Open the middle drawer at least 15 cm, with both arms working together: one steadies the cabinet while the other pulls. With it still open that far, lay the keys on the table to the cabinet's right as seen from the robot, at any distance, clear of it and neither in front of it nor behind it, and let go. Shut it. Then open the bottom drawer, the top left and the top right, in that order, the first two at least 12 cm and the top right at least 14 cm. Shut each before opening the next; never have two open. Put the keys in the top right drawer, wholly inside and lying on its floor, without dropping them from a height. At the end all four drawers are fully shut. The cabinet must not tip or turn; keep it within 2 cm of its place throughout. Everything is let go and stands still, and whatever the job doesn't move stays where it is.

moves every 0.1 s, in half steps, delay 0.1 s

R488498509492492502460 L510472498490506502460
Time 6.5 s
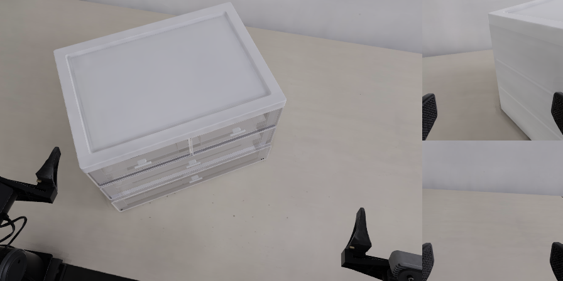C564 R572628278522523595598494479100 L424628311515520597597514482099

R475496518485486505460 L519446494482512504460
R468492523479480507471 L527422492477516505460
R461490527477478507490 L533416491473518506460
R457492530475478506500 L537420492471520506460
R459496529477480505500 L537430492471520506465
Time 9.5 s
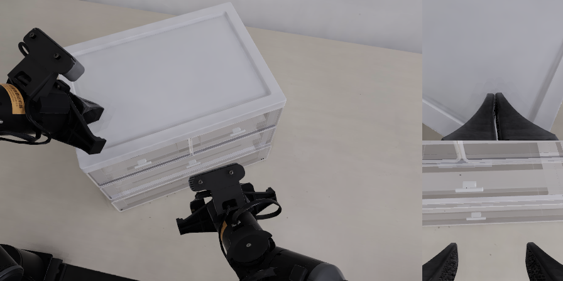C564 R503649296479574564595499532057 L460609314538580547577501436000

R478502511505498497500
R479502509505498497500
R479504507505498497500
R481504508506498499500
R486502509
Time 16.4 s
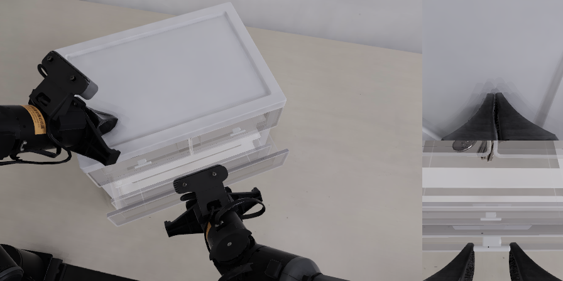C564 R499652295478575562594498535029 L463618315542576550577499436000

R533502425495500495490 L495508497
R534502421495500495490 L495508497
R531502428495498495490 L495508497
R532502430495498495490 L495508497
R531502434495498495490 L495508497
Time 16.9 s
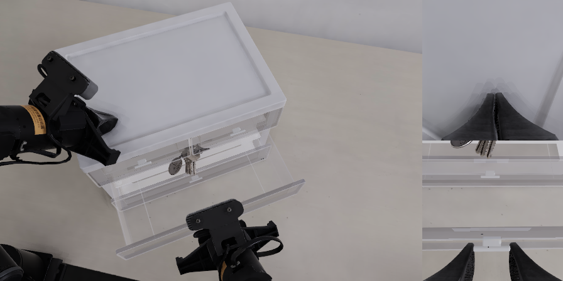C564 R504652280480578559594498535029 L463618315542576550577499436000

R529502436495498495490 L495508497
R524502450497498495490 L495508497
R520502459 L495508497
R519502465 L495508497
R518502468499498496490 L495508497
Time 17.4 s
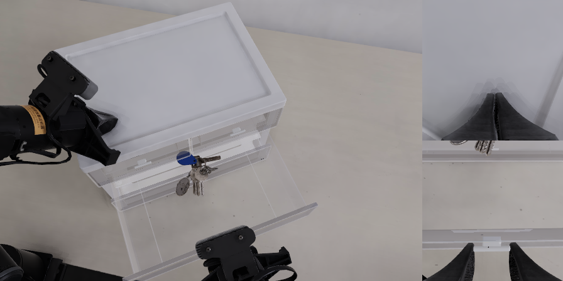C564 R508652270481580556594498535029 L463618315542576550577499436000

R515502474 L495508497
R515502476 L495506497
R514502479499498496490 L495506497
R514502479 L495506497
R514502479 L495506497
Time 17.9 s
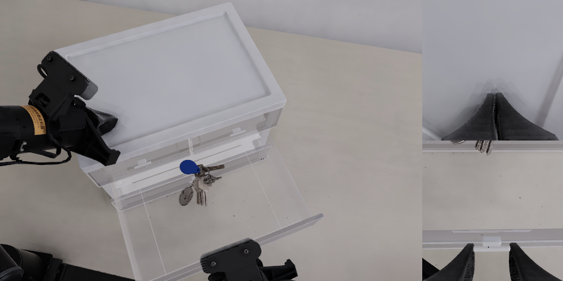C564 R510652266481581556594498534029 L463618315542576550577499436000

R511502483 L495506497
R510502490 L495508497
R509502494 L495506497
R507502496 L495506497
R507502496 L495506497
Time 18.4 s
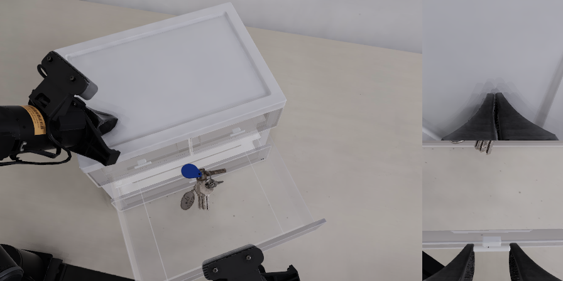C564 R510652264481581555594498534029 L463618315542576550577499436000

R507502496 L497506497
R507502496 L495506497
R506502499 L495506497
R506502499 L497506497
R504502501 L495506497
R504500501 L495506497
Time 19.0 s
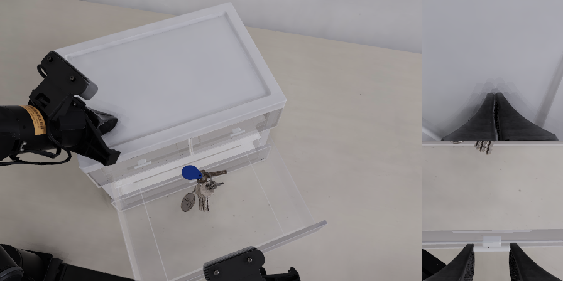C564 R511652263481581555594498535029 L463618315542576550577499436000

R504500501 L497506497
L495506497
L495506497
L495506497
L495506497
L495506497
L495506497
L498506498
L498506498
R500500502500498498540 L497506497
R500500502500498498540 L497504497
R498500500497504503530 L497506497
R491500498496508509510 L497506497
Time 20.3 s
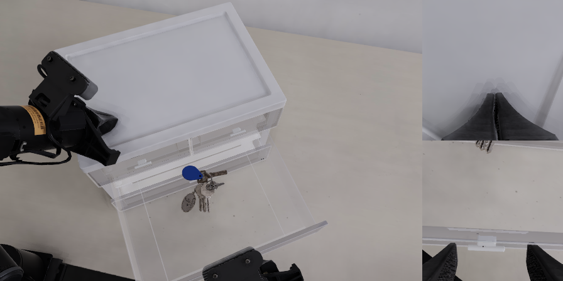C564 R512652263483581556591492540063 L463618315542576550577499436000

R491498498496508509500 L497504497
R491498498496506509500 L495506497
R491498498497504507500 L497506497
R491498498497502505500 L497506497
R499474488489492506500 L486480503500496500500
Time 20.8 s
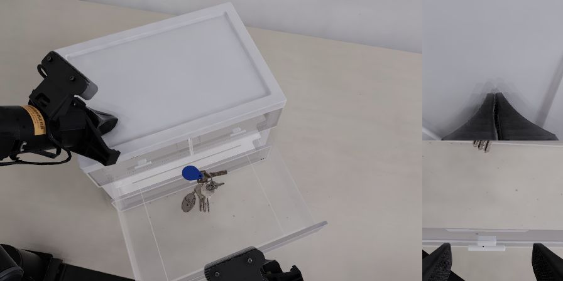C564 R512653263482581555593495537068 L463618315542576550577499436000

R507448478484480510500 L478456511500490500500
R512434469481468508500 L456448526500480500500
R513436464483462508500 L443442541503470497500
R511456475488470503500 L458444544509474494500
R506464482491468498500 L457442548513474493500
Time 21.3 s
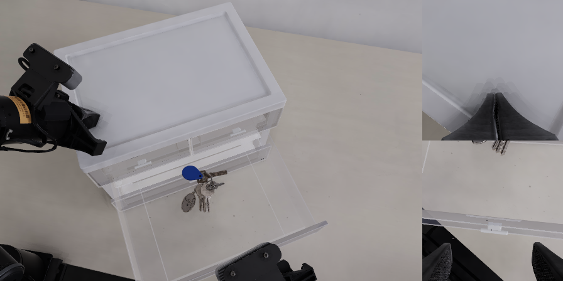C564 R513642259469585543587508549068 L454617317533581549584500445000

R500464490492464493500 L446442553515470493500
R498470492497470495500 L455446547515474493500
R489472504498466492500 L451448546513474493500
R485474516500464490500 L443448549513470495500
R485478516502468489500 L456452542513476495500
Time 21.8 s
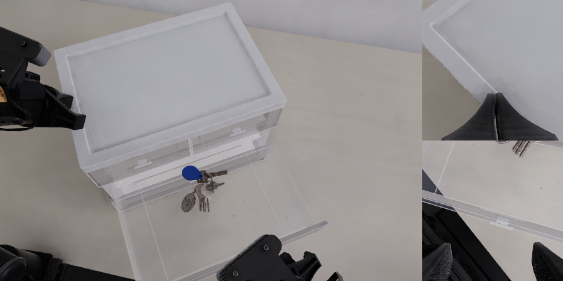C564 R513636258463587532577509563068 L443613323523580555592500462000

R478484529502466489500 L480458531513488495500
R473490547501464487500 L496460521513496495500
R470494568503458487500 L502460520513498495500
R465496575504452491500 L504460520513498495500
R472498557503464495500 L504460520513500495500
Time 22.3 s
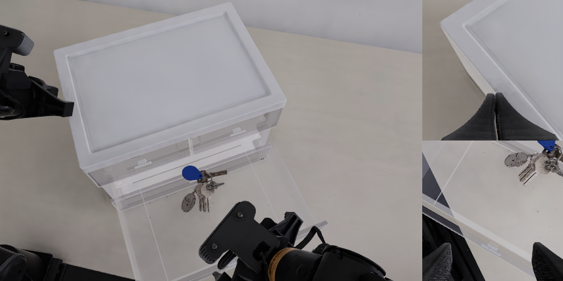C564 R509633267464590524561503579068 L439612326518580557595500469000

R474508559504464499500 L503468516511500496500
R474514567504466501500 L502480510509500496500
R477516562504468501500 L503488505505500497500
R479526562505468503500 L503494503
R482532559503468503500 L502496500
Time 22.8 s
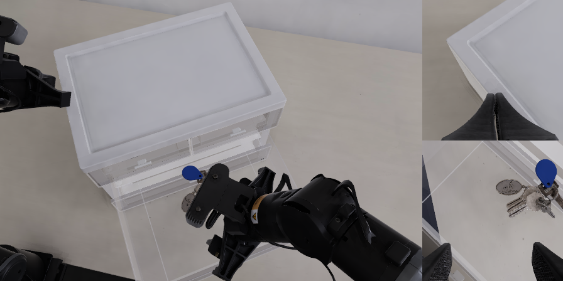C564 R505636279461591516542502591068 L439608328519577561595500469000

R484534557503470503500
R487526544503476503500
R489522535503482503500
R492520530503484503500
R494518528503488503500
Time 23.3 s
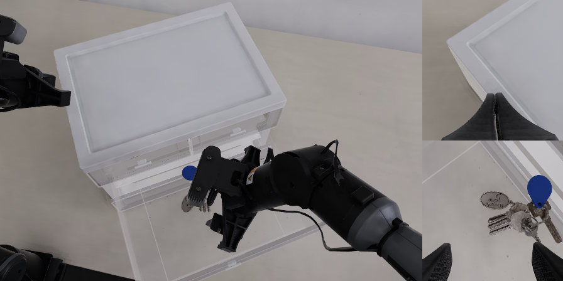C564 R504641288458590510527503596068 L439608328520577561595500469000

R495516526505490503500
R494512522503492503500
R494512522502492502500
R494512520502492502500
R496512519502492502500
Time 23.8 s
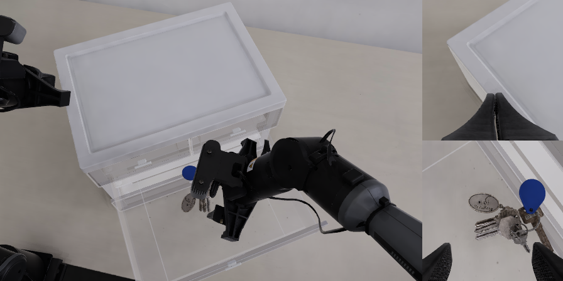C564 R503644292456590508522502598068 L439608328520577561595500469000

R495510515502492502500
R494506511
R495504507
R495502505
R495502505
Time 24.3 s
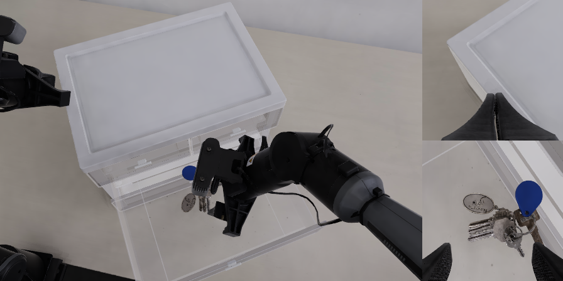C564 R503646294456589507519501598068 L439608328520577561595500469000

R497502505
hold
hold
hold
hold
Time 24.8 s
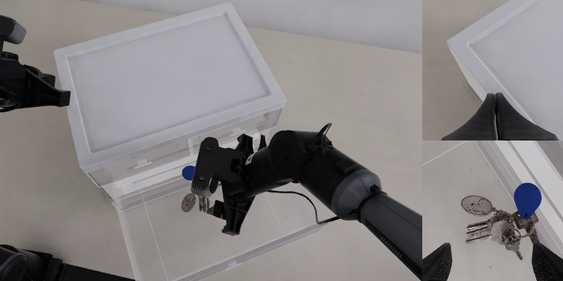C564 R503646294455589507518501598068 L439608328520577561595500469000

R499506506
R498512511
R500522510
R501526506
R500526500
R503526495
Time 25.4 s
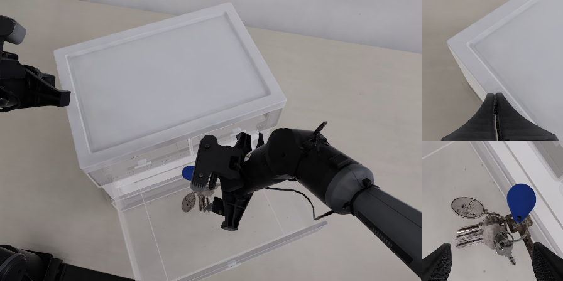C564 R502648297455589508518500598068 L439608328520577561595500469000

R504526491
R504526491
R504526491
R504526489
R504520489
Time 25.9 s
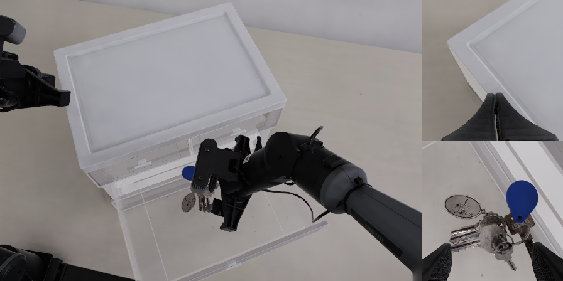C564 R502652297454589509518500598068 L439608328520577561595500469000

R504516489
R504510489
R504510489
R504510489
R506510489
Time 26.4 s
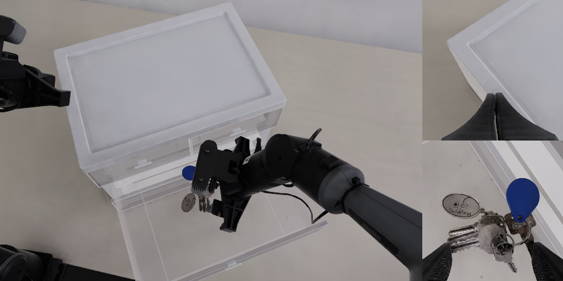C564 R502653297454589509518500598068 L439608328520577561595500469000

R504508491
R503504493
R503504493
R503504493
R501504494
R501502494
R501502496
R501502496
R502502498
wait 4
R502502498500500500460
R502502498500500500460
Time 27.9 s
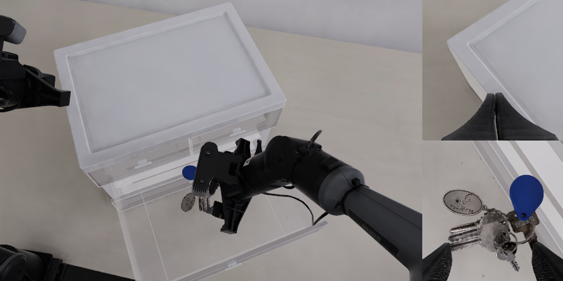C564 R503654296455589508518500598061 L439608328520577561595500469000

R500500500500500500460
R499496504502500500465
R499496506502500500478
R498496509502500502485
R497496507502498502485
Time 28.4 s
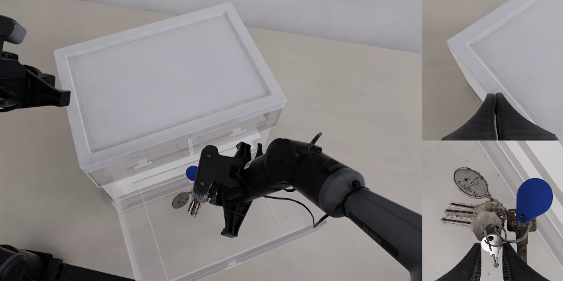C564 R503654295455589507518502598017 L439608328520577561595500469000

R497496507502500502485
R503484503
R506470501500504502490
R527458490497510505490
R540452485496514509490
R539454483498514511490
R547444490503500503490
R554430496508488498490
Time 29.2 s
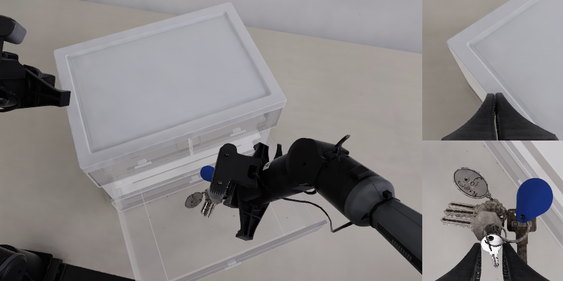C564 R510650293455589507523504597017 L439608328520577561595500469000

R539440502508488498490
R520456506509492502490
R502472508507496505490
R495476507507498505490
R493476508507500505490
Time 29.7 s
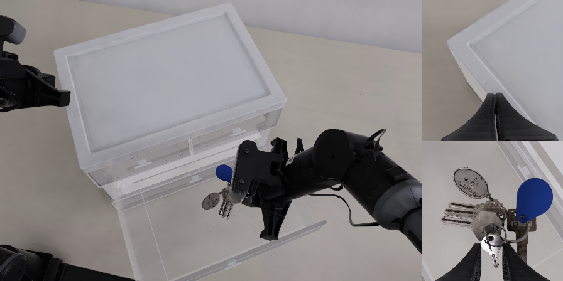C564 R517645292457590505518503598017 L439608328520577561595500469000

R491476508505500505490
R493480508505500505490
R495486505
R497492503
R498496500
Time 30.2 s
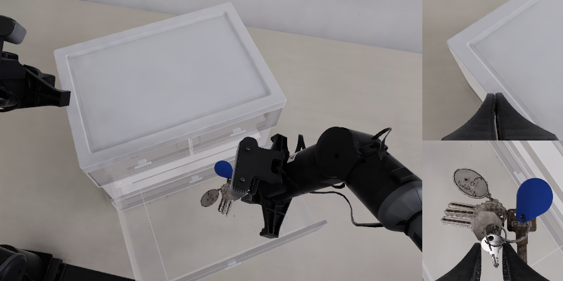C564 R516642292455589507518501598017 L439608328520577561595500469000

hold
hold
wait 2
R526488507504510499490
R552474513510520500490
R558474512510522500490
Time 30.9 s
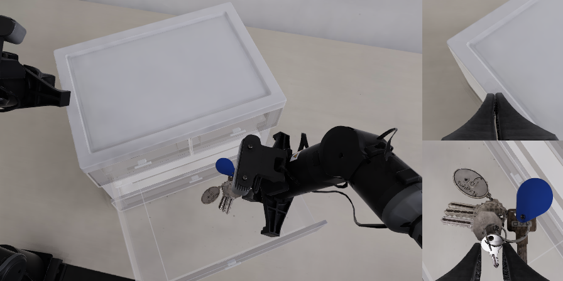C564 R518640294454588511521499598017 L439608328520577561595500469000

R566478504510524500490
R573480498510526498490
R571482495510524498490
R573482498510528498490
R580484499509532496490
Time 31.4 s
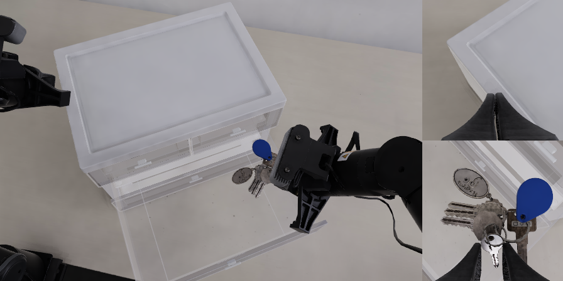C564 R531633296457586528539490592017 L439608328520577561595500469000

R561492499507526496490
R561498515503530497490
R564502529502536498490
R566510551500542500490
R564514568498544500490
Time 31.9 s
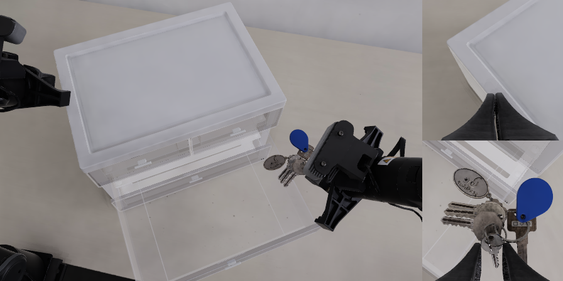C564 R544630298464584540556485581017 L439608328520577561595500469000

R551514565498534500490
R542522571496532501490
R537530576494530501490
R535536578493532504490
R530542582493530504490
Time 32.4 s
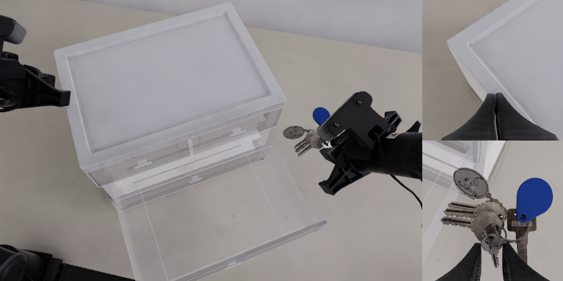C564 R552633311472585544573489567017 L439608328520577561595500469000

R526548580493528504490
R521550579494526501490
R517556576494526501490
R512560575494524501490
R510562574494522501490
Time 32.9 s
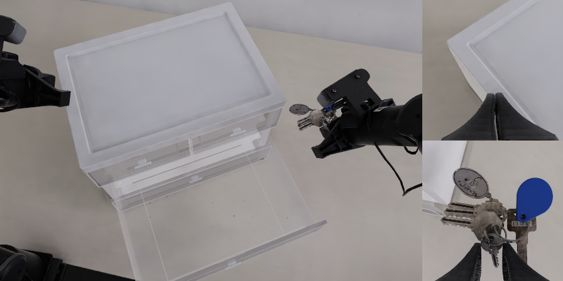C564 R557643325477587544585495553017 L439608328520577561595500469000

R507566570496522501490
R506568566496520501490
R504568565496520501490
R503572559498518500490
R502572555498518500490
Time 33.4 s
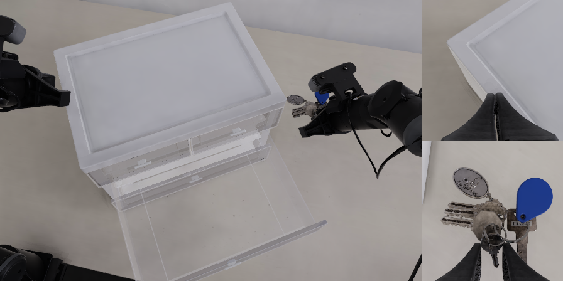C564 R558656338481589542591500541017 L439608328520577561595500469000

R500568547500516498490
R500552537500514500490
R498542529500510500490
R499538523502506498490
R498534519
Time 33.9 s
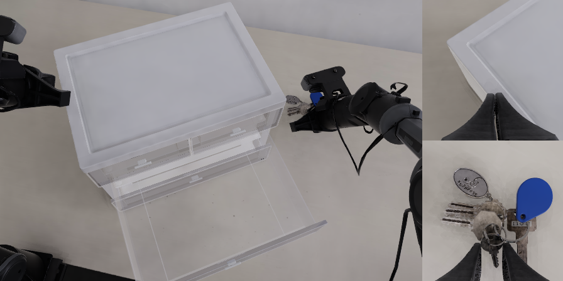C564 R558667344484590541594502533017 L439608328520577561595500469000

R497530515502504500490
R497524515
R499522513
R500520510
R499522506
